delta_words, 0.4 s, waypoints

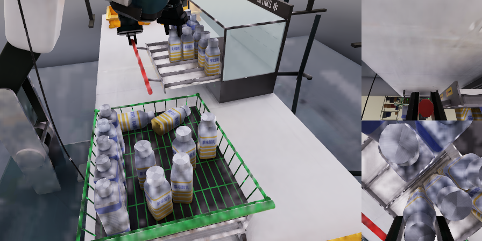R -38 339 960, 10 98 19, 89 0 -46, 43. L -239 445 1133, 15 82 -55, 96 0 27, 15. Camera 575, -2 63 77, 100 3 0

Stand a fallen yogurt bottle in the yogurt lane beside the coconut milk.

R right 4 up 28 near 42 tipnear 1 cw 1 tipleft 1 close 1 L right 0 tipaway 0 close 15
